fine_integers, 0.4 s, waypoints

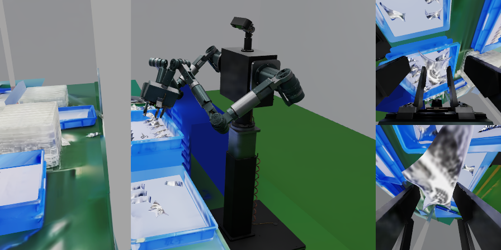R 532 -21 368, 38 32 -87, -92 12 -37, 49. L 530 29 398, 31 -32 -90, 92 -13 36, 80. Camera 947 1675 949, -32 -88 -34, -94 34 0
53216,-2135,36760,-18016,19015,-433,4928,52956,2929,39814,20689,17154,483,7958

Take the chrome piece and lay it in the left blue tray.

52696,-1649,38422,-17988,19130,-533,752,52955,2924,39811,20698,17145,485,7962
